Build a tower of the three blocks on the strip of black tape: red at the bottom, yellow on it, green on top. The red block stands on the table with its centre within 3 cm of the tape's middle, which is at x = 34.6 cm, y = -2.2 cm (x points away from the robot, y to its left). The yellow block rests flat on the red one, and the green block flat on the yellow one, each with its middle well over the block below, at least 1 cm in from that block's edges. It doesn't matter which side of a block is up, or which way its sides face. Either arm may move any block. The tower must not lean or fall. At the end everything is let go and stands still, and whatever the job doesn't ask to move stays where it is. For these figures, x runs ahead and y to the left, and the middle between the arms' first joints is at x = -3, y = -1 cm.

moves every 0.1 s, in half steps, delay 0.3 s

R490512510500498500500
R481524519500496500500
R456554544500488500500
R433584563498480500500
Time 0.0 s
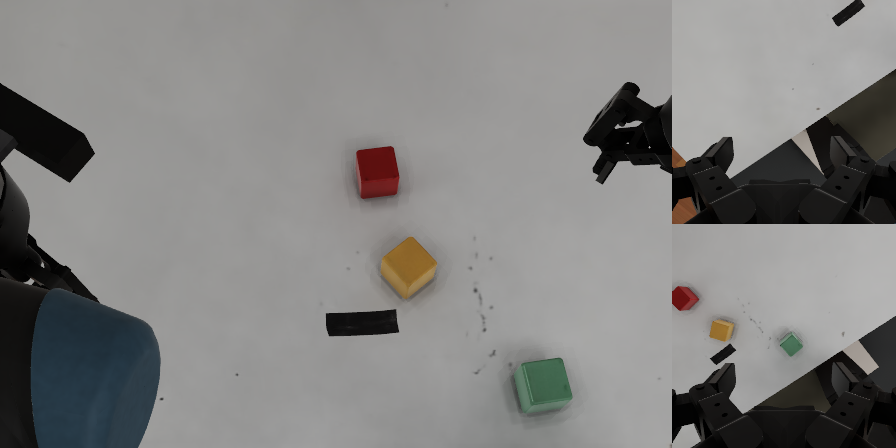C565 R567655324499600502584502446085 L444655306500600500584500446085

R412612584498470500500
R395632599498464500500
R385646608498458498500
R379652612498452498500
R375656614498450498500
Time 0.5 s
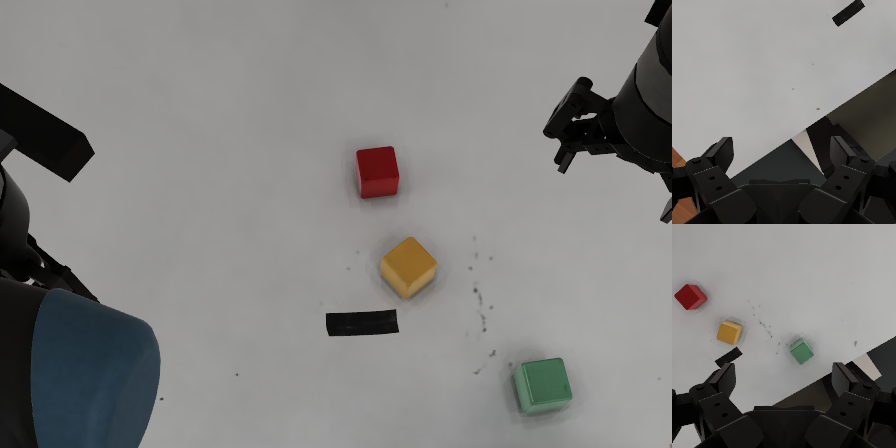C565 R560663332499600502588502452085 L444655306500600500584500446085

R375658614498446498500
R373658616498446498500
R373658616498446498500
R375658618498448498500
R375660616498448498500
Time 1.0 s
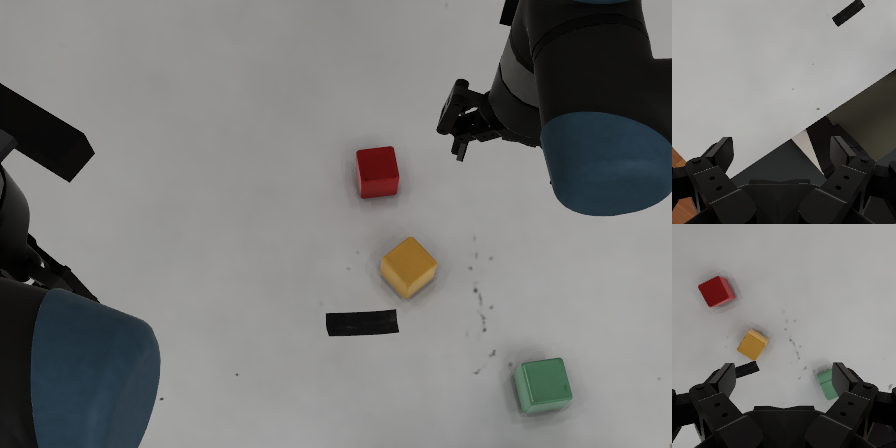C565 R543684349499600502597501474085 L444655306500600500584500446085

R383658610498454498500
R391656601498458498500
R416636578498468498500
R437616557498476500500
R462582534498484500500
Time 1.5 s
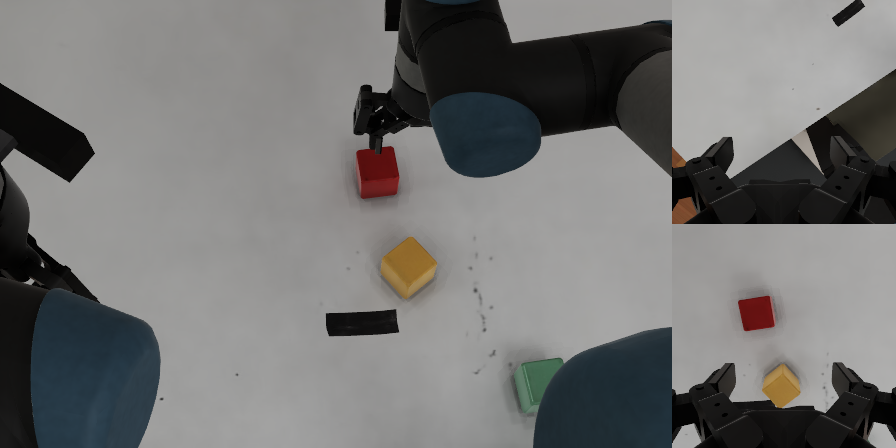C565 R524707367500600501600500501085 L444655306500600500584500446085

R477554517498490500500
R488530507
R494518502
R496510500
R498508498
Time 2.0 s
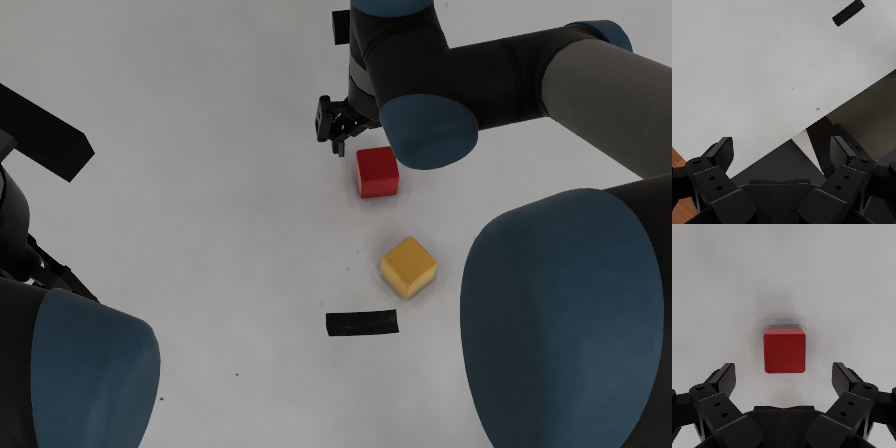C565 R515722376500600500599500513085 L444655306500600500584500446085

R498506498
R498504498
hold
hold
hold
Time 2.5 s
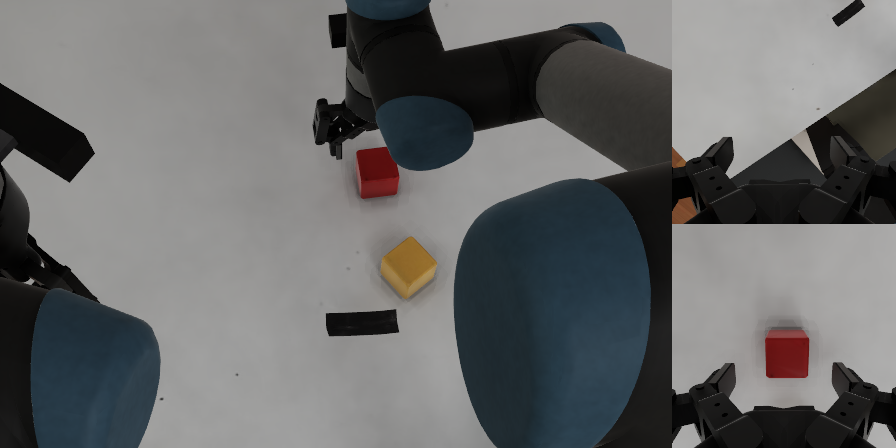C565 R515724376500600500599500514085 L444655306500600500584500446085

hold
R504520498
R506542498
R508568496
R512588493
R510582496
R510572496
R508552496
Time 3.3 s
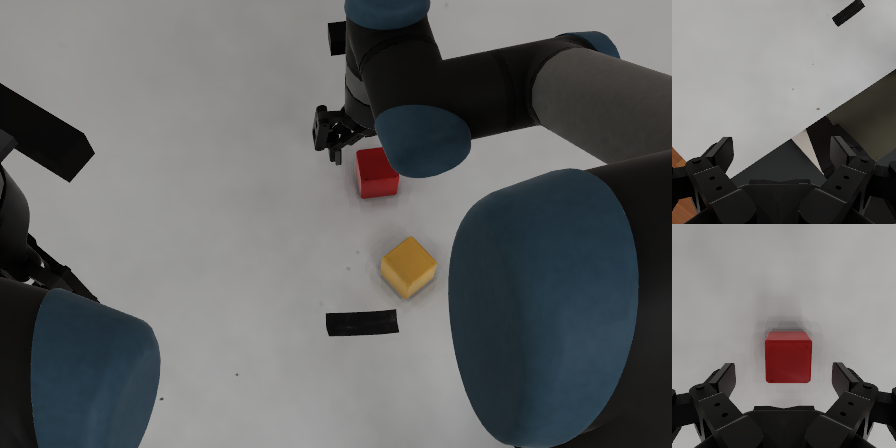C565 R515728376500600500599500514085 L444655306500600500584500446085

R506534498
R506522498500500500460
R504512498500500500460
R504508498500500500460
R504506498
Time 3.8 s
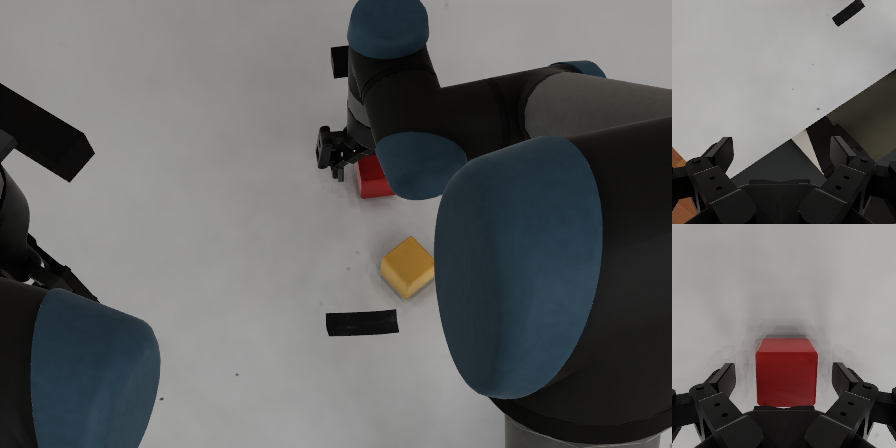C565 R515738376500600500599500514085 L444655306500600500584500446085

R504504498500500500460
R504504498500500500460
R504498496498500500460
R504498496498500500460
R504498496498500498460
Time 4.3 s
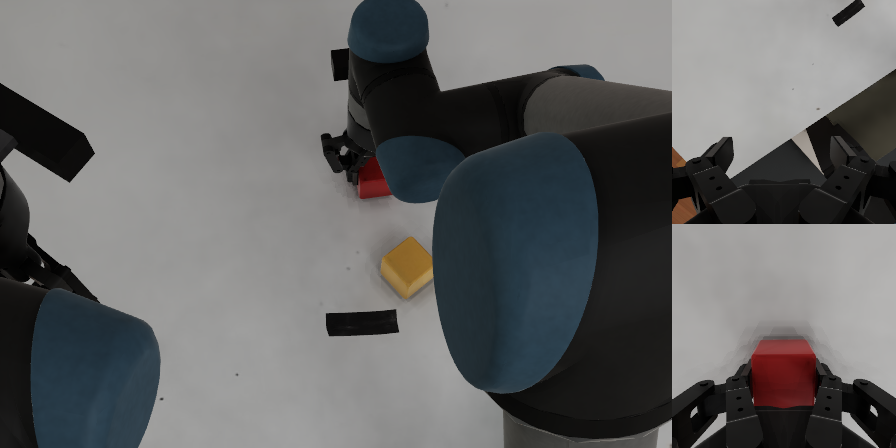C565 R515739376500600500599500515045 L444655306500600500584500446085

R504500496
R504500496
R504500496
R504500496
R502482496
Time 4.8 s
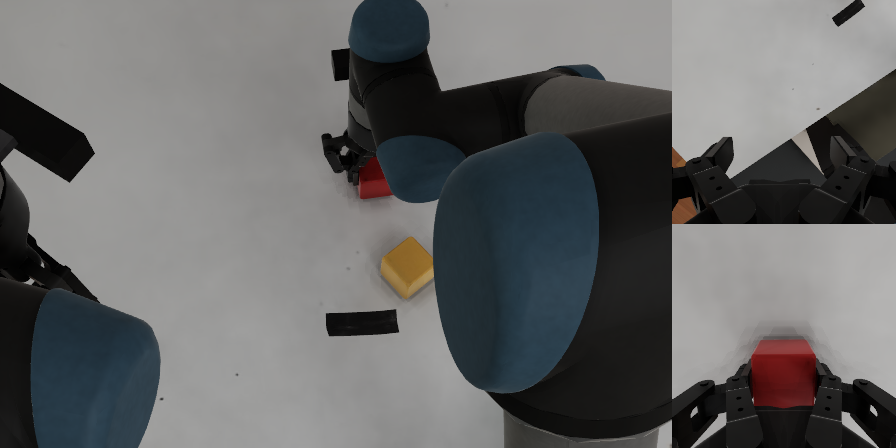C565 R516738376500600500599500515045 L444655306500600500584500446085

R502464496
R499428478500504500490
R496396462500508500490
R488388416502514500490
R482390375502520500490
R476410335502524500490
R471430309500528500490
R470462297500528500490
